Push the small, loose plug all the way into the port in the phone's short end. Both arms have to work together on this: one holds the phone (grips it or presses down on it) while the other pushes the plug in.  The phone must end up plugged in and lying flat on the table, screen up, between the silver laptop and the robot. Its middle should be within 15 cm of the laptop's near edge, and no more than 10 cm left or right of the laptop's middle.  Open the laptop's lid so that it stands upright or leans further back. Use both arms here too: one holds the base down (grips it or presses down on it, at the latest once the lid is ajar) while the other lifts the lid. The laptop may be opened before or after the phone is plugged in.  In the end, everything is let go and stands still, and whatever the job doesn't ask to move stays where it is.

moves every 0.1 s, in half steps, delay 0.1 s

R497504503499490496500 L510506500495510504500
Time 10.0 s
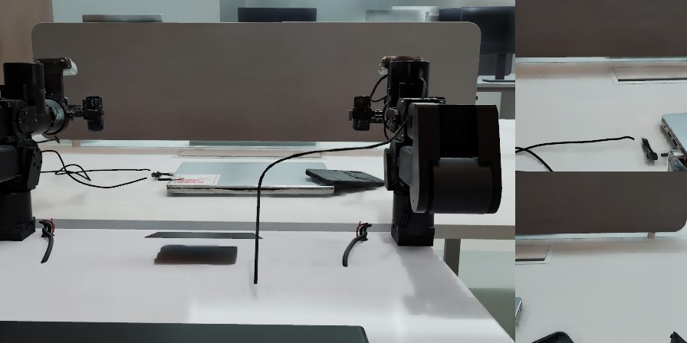C512 R561530534511507599599501489088 L412532536517506598598493483088

R492508506495480491500 L518514500494520508500
R482508510494466487500 L531516500492532512490
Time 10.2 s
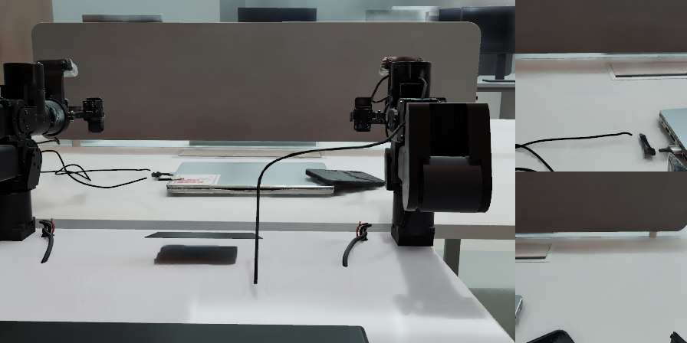C512 R561531534509508599600500491088 L413534536520509598598493481088

R476506509496458483500 L538512500493538514490
R474500509498456481500 L540508498494540515488
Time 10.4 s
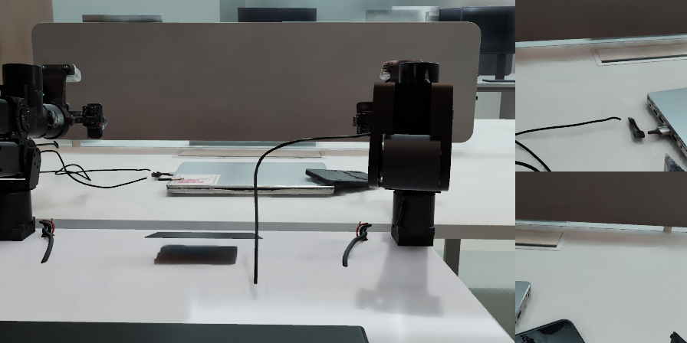C512 R561533535500512599600496501088 L415537536529515595596495472082

R472500507499456480500 L538506500494540515493
R474498509499456480500 L538508500494540515490
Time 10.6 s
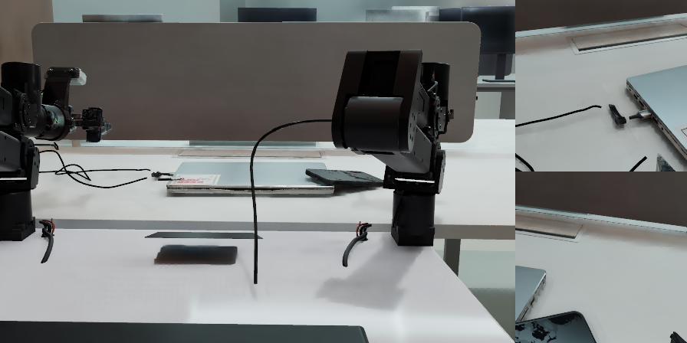C512 R558535536484515598598491517088 L419539536542521588591497458074

R476498509501456479500 L538510500497540515493
R478498508501456479500 L537510498497540515490
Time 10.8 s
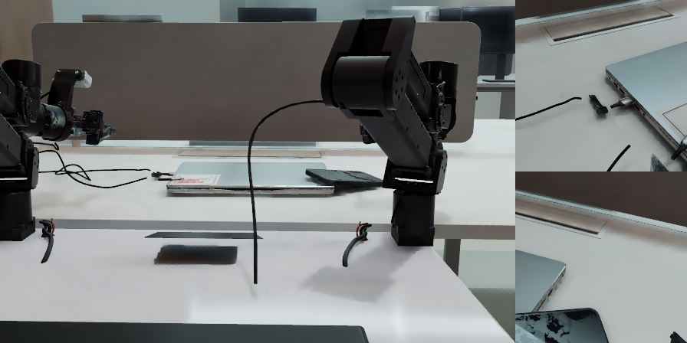C512 R557536537475517595596488527088 L421541536549525584587498450069

R478500508499458480500 L536510499497540515493
R478504508499458480500 L536512499494540515490
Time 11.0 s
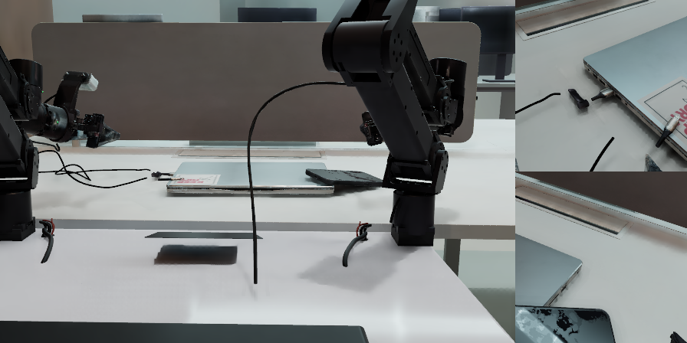C512 R555536538464520591591484539088 L424542536557530576580500440063

R480510504498458481500 L536518497491540515493
R478512502496458483500 L536520494491540515491
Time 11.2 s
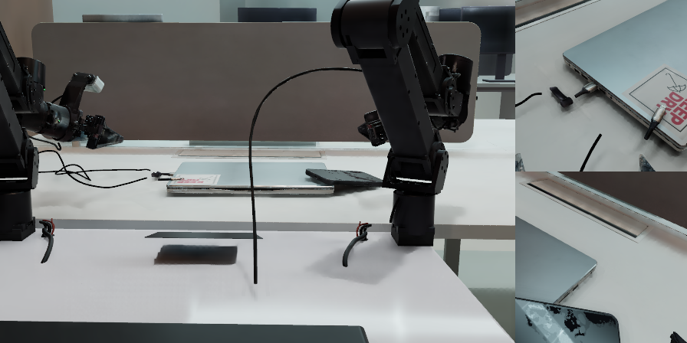C512 R553536539454523586584479550088 L427544537564535568573502431057

R478514502495458484500 L536520494491540515494
R478514502495458484500 L536520494490540513490
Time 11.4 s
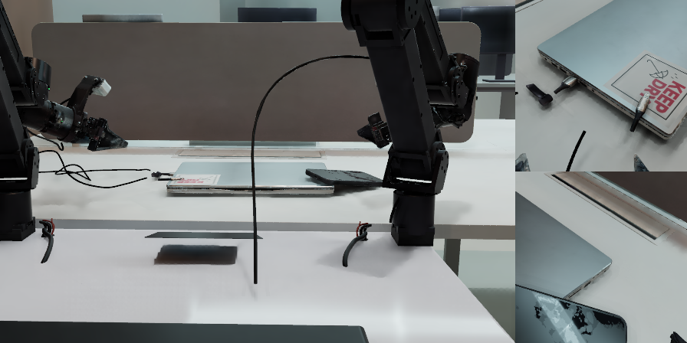C512 R552538540446528579576476560088 L430546537569541559564502423052

R476514499495456484500 L535520492492540512493
R476514496495456484500 L536520491492540512490
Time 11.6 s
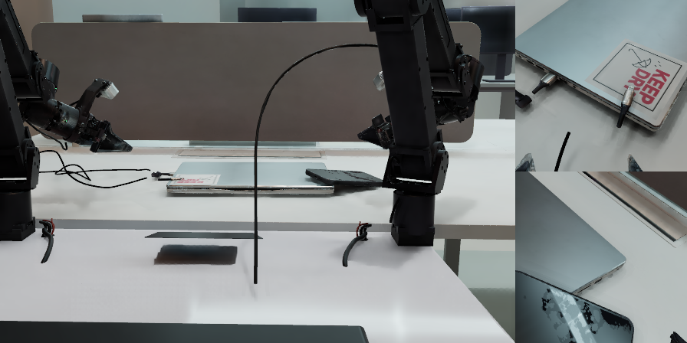C512 R551539541438533571567474570088 L433549537574547549555502416046

R475514495496456485500 L536520491489540512493
R476514496494458487500 L532518492489538512491
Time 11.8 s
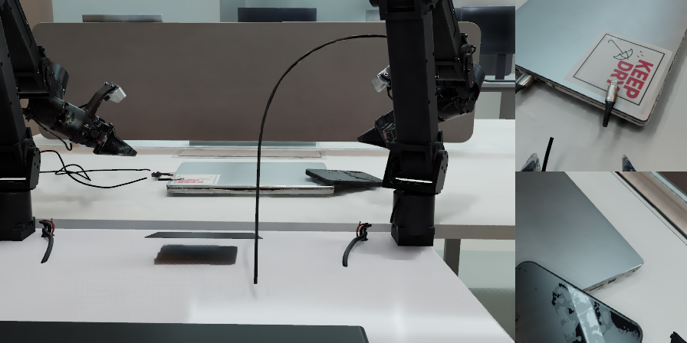C512 R549541541430539559552471581088 L436551538577553535541501409038

R479514496493460485500 L530518489489536509494
R481514495493460485500 L517510489494522505500
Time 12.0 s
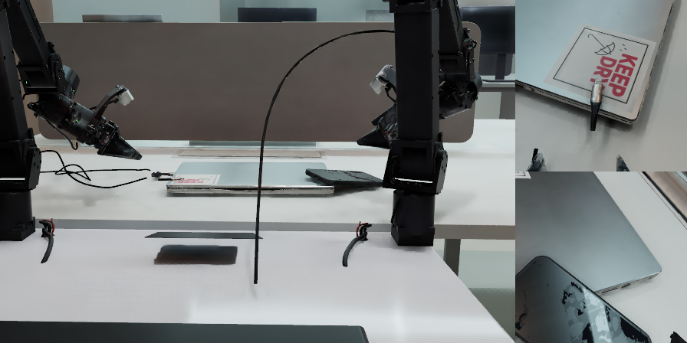C512 R548542542425544549540471587088 L439553538578557525531499405033

R479512494491460486500 L507502489497510500500
R481512495491460486500 L505496493
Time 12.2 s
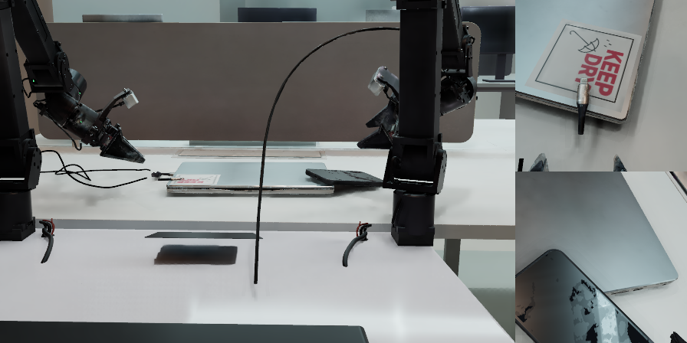C512 R547543543423548541530470591088 L440554537579558522528498404033

R481510495491460486500 L505494496
R481512495491460486500 L502494496
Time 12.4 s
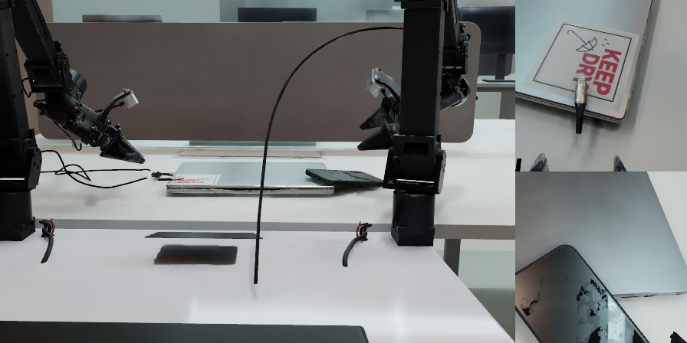C512 R546544543421553530516470594088 L440554537579558521527498404033

R482512494489460486500 L502496496
R482510494489462486500 L503496495
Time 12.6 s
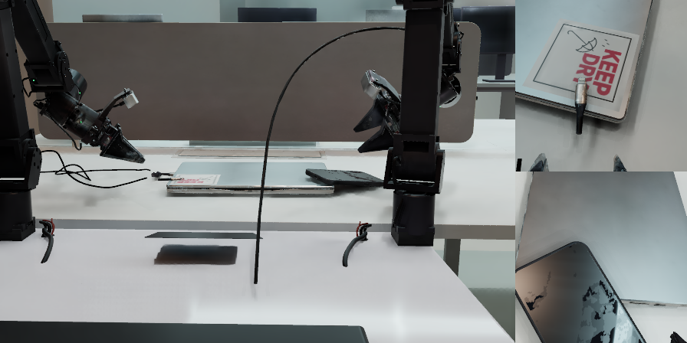C512 R545546544421558519502472596088 L440554537579558521527498404033

R484510493489462486500 L503496497
R484510493487462487500 L503498497
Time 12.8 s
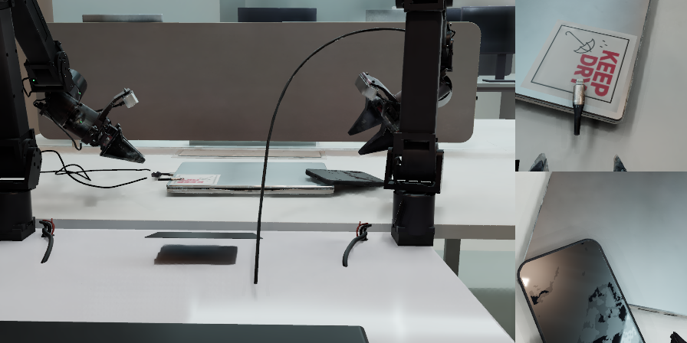C512 R543547545423563508489474596088 L440554536579558521527497404033

R484510493487462487500
R488502489489476493500
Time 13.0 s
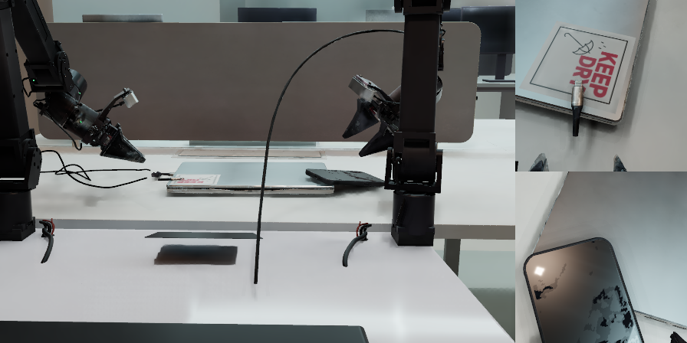C512 R542549545426567497476477594088 L440554536579557520527497404033

R490500488489478493500
R490502490488476492500
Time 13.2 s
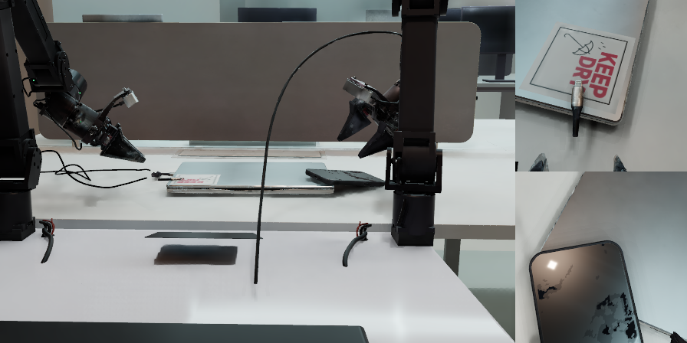C512 R541550545429569490467479592088 L440553536579557520527497404033

R488504492489476493500
R488504492489476493500
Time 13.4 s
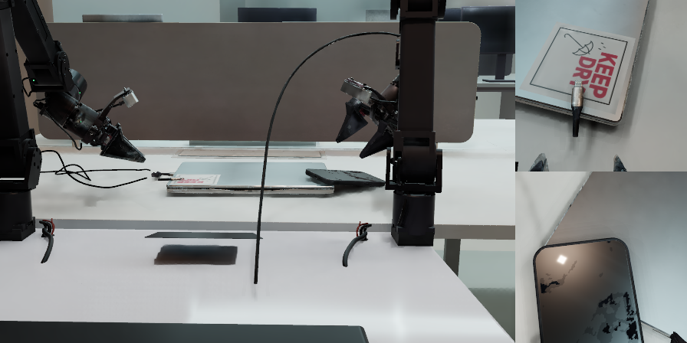C512 R541551546432572484460482590088 L440553536579557520527497404033

R491502492490472490500
R491500489489480493500
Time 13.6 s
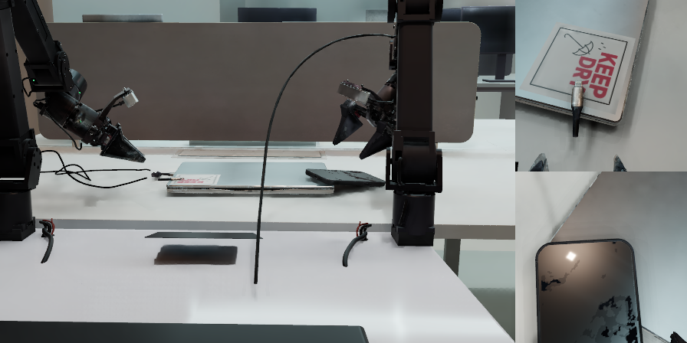C512 R540552546436574478452485586088 L440553536579557520527497404033

R495496484490492498500
R496494485493498501500
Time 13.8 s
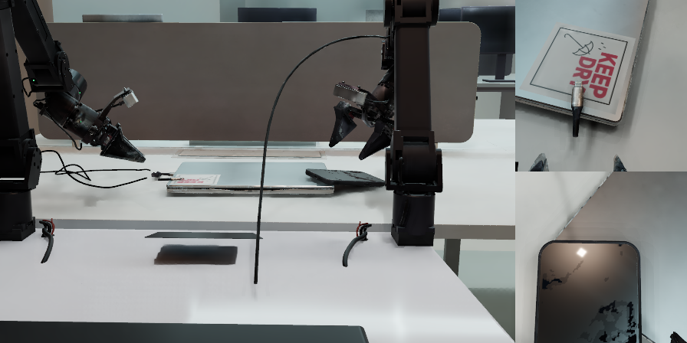C512 R539552546440575473446487583088 L440553536579557520527497404033

R497494487494500502500
R498492488494500502500
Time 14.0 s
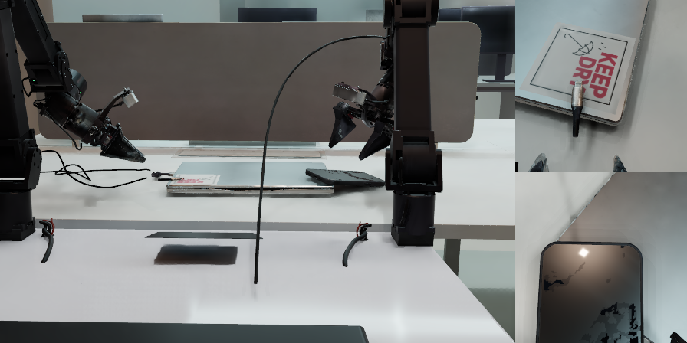C512 R539552546440575472446488583088 L440553536579557520527498404033

R497492490494500502500
R498494491
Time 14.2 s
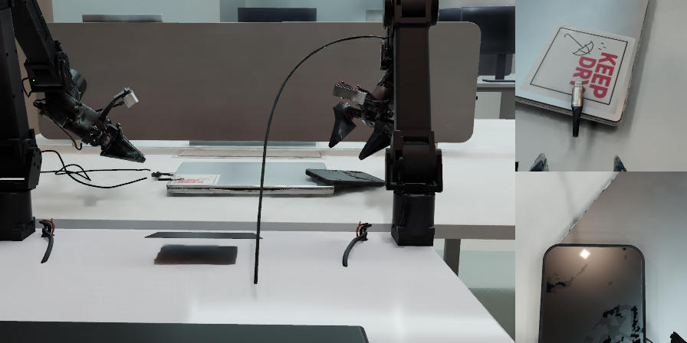C512 R539552545440574471446488583088 L440553536579557520527498404033

R499496496
hold
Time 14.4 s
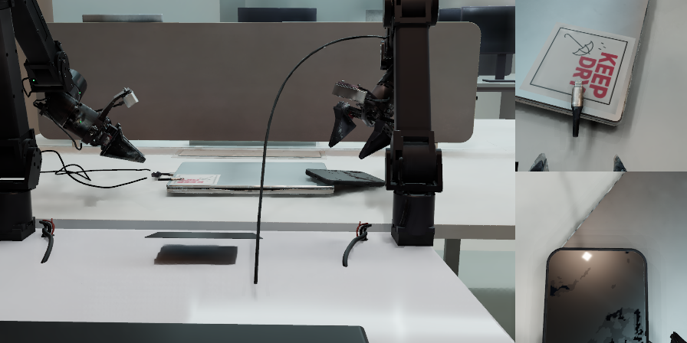C512 R539552545440574470446489583088 L440553536579557520527498404033

hold
hold
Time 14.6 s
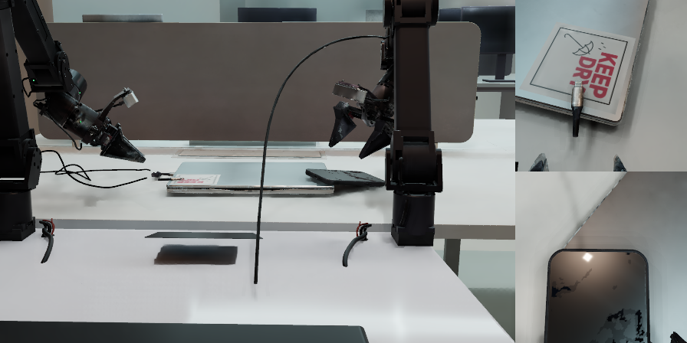C512 R539551545440574470446489583088 L440553536579557520527498404033

hold
R496520508 L520510509
R497540515 L541522518
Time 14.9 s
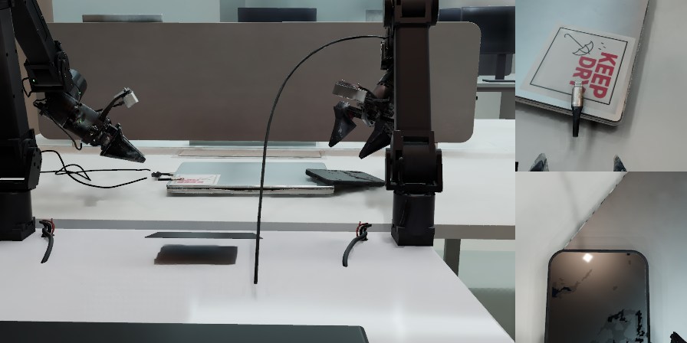C512 R539552545439574470446489583088 L441554536580557520526498404033

R498546517500498500500 L546528525
R499536514 L538526528
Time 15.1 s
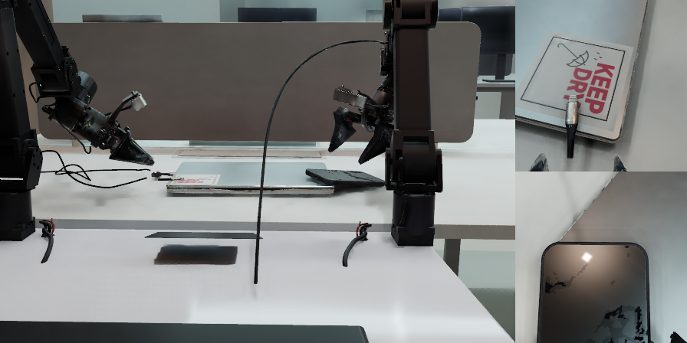C512 R539555546439573470446489584088 L445556537581556519524497403033

R499524508 L532522526
R498518507 L522518521
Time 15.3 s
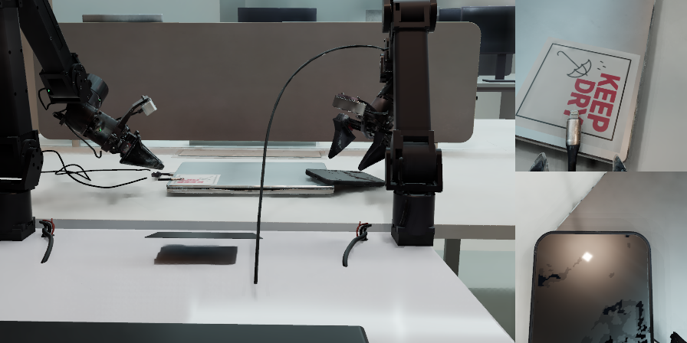C512 R539558547439573470446490583088 L449558539580556519525497403033

R497520505 L514518517
R497522503 L511518514
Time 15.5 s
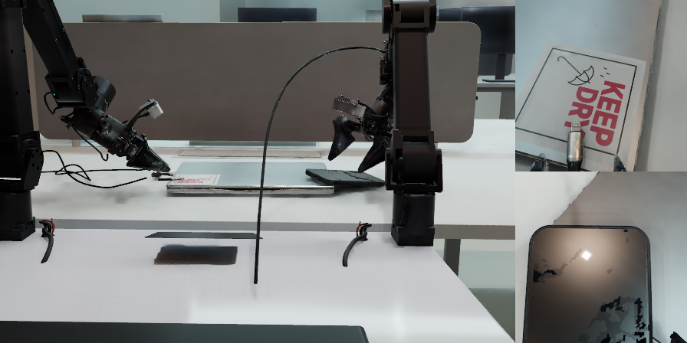C512 R539559547439574470446489583088 L452559540580556519525497403033

R496520501 L507518512
R496516501 L505514509
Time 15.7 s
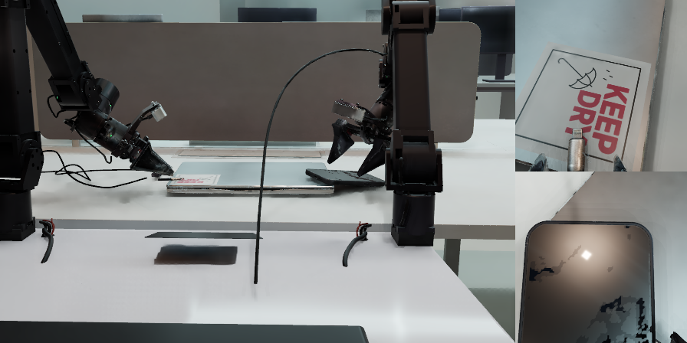C512 R539561547439574470445489583088 L453561541580556519525497403033

R497516503 L502514509
R496518501 L501518507
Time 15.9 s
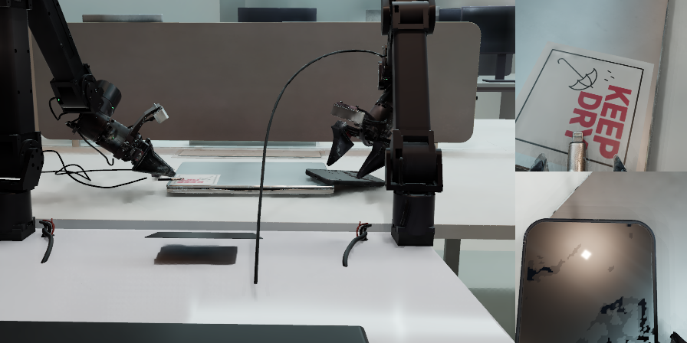C512 R539562547439574470445489583088 L454562541580556519525497403033

R496520501 L501520507
R496518501 L499516506
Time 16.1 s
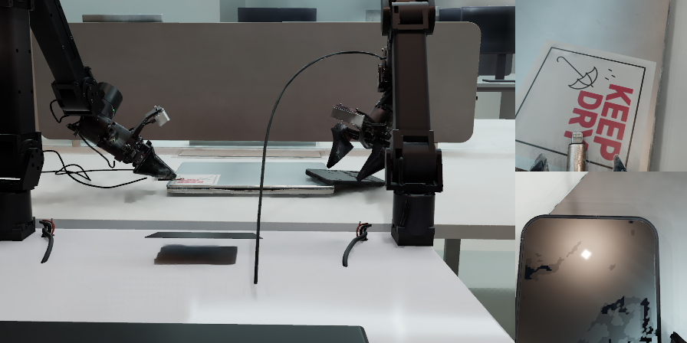C512 R539563547439574470445489583088 L454563541580556519525497403033

R497512503 L498510507
R497506503 L497506505
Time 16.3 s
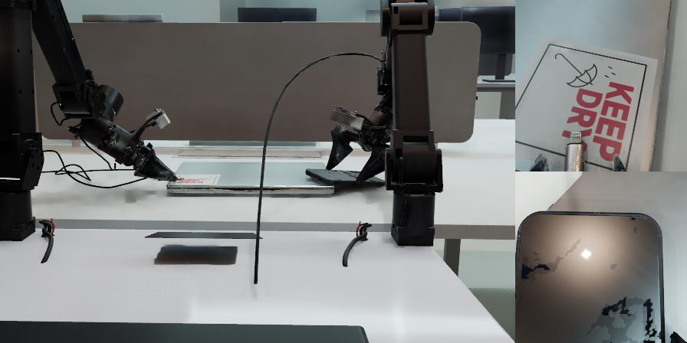C512 R538565547439574470445489583088 L454564542580556519525497403033

R498504501 L497506505
R498504501 L497506505
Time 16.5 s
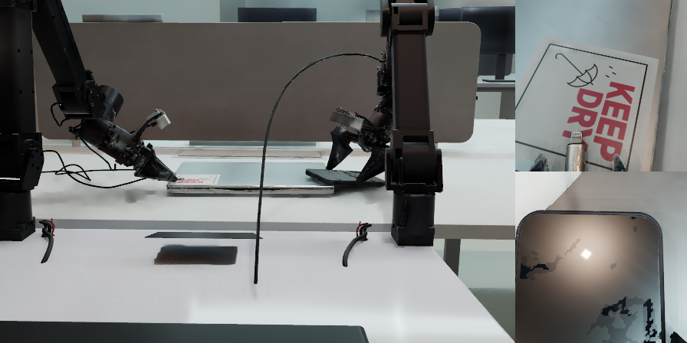C512 R538565547439574470445489583088 L454564542580556519525497403033

R497504503 L497506505
L498504504
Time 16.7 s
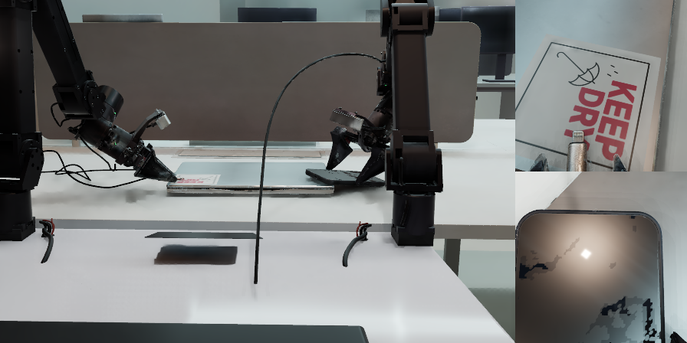C512 R538565547439574470445489583088 L454564542580557520526498403033

hold
hold
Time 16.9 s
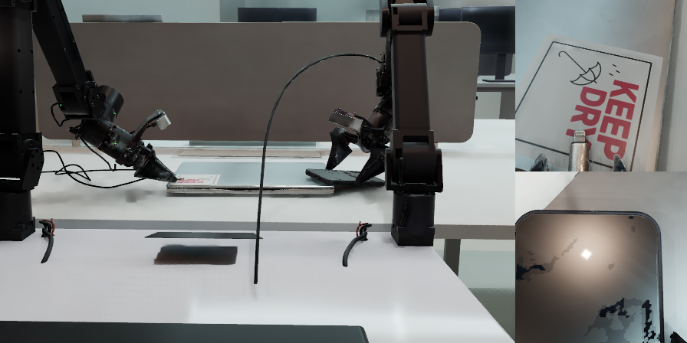C512 R538565548439574470445489583088 L454564542580557520526498403033

hold
R500500500500500500478 L498502501500500503468
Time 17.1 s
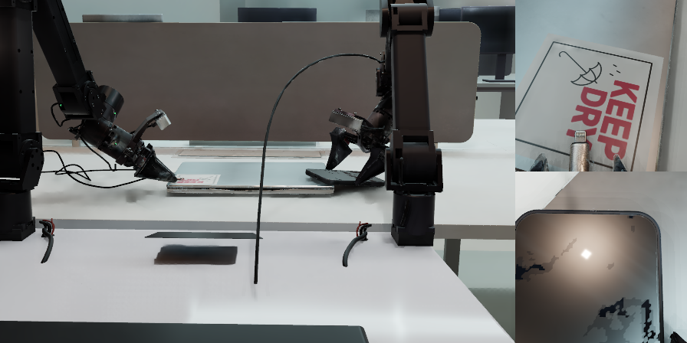C512 R538565548439574470445489583088 L454564542580557520526498403033

R500500500500500500478 L498502501500500503468
R500500500500500500486 L499502496498502501483
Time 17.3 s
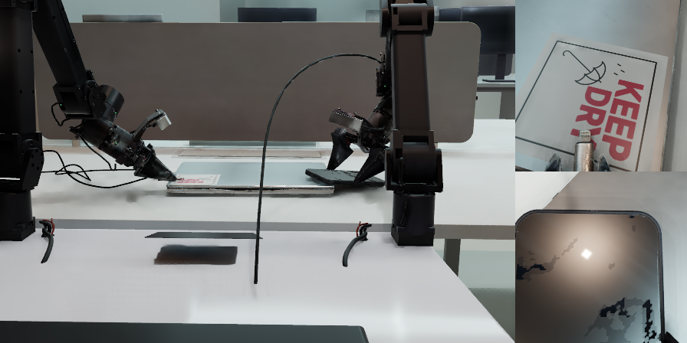C512 R538565548439574470445489583080 L454565543579557521527499404014

R500500500501500502486 L499502496499502498492
R500500500500500500486 L499502496499502498492
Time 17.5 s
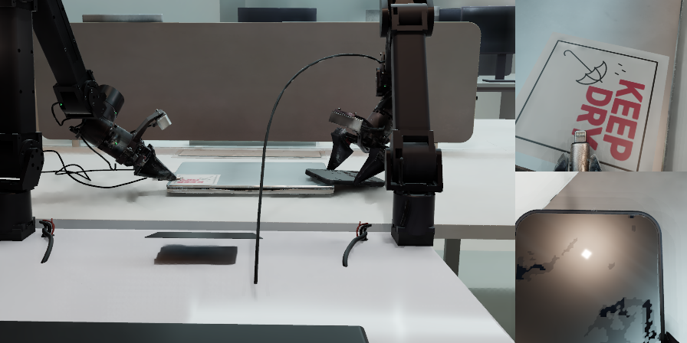C512 R538565548439574470445489583080 L454565543579558521527499404010

L501500494499502498492
R499472498503500495490 L504474492
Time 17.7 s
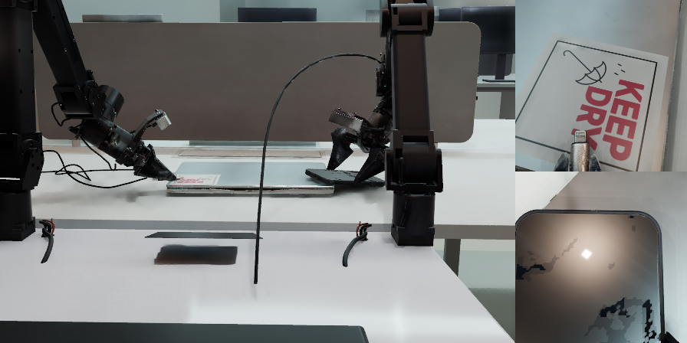C512 R538565548439574470445489583080 L454565543579557521527498404010

R497446497508502488490 L504448489
R477444478505512488490 L520452474502506499492
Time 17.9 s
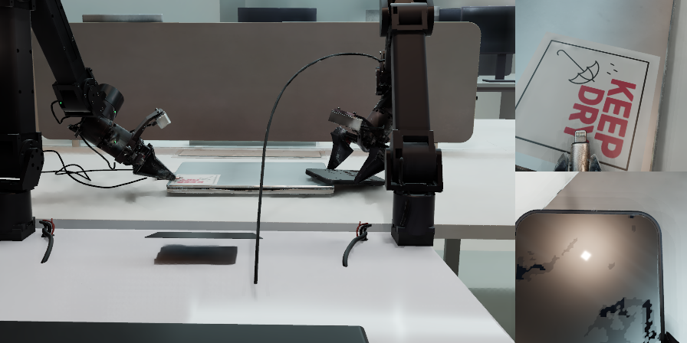C512 R538562548442577472445489583080 L454561541579558519525497403010

R456460456498524491490 L531472459503514500492
R457480460496522495490 L530488460500512500492
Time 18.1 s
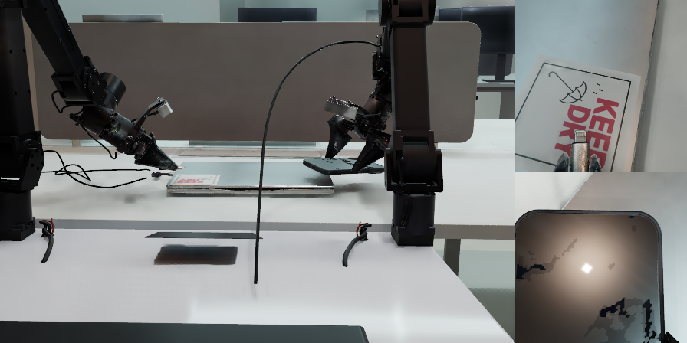C512 R536559545444579475448490585080 L456558538580558517523498403010

R454488465499524498490 L526492466502510499492
R446492462499528498490 L528494464504510499492
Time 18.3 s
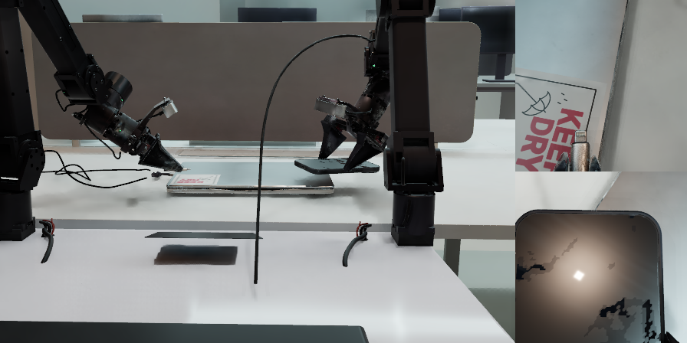C512 R532558540444580477453493588080 L459558533580558512518496402010

R440494456497530500490 L531494462506512498492
R455492477500522503490 L522492482506506498492
